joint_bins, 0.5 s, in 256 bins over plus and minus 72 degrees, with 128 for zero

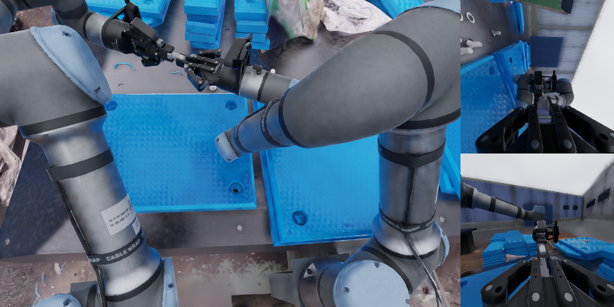R joints -61 -128 -118 62 123 0, 564 51 237, 47 88 -4, 88 -47 -4, 15. L joints -76 -139 -56 -166 42 89, 583 82 244, -47 -88 2, 4 0 100, 25. Camera 61 6 753, 41 -9 -91, -10 -99 5

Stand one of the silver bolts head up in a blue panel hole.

128 128 128 128 128 128 81 128 128 128 128 128 128 1
